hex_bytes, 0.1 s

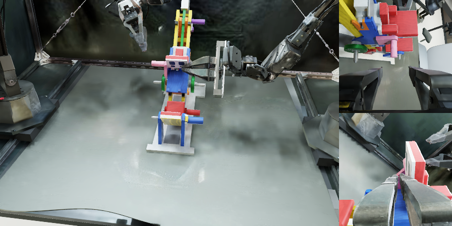R 44 400 809, -99 0 11, 8 -71 70, 0. L -77 366 891, 41 60 -68, -12 -71 -70, 39. Camera 587, 0 56 83, 100 0 0

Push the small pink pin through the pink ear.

7E7801800800800800FFF800800800800800800650
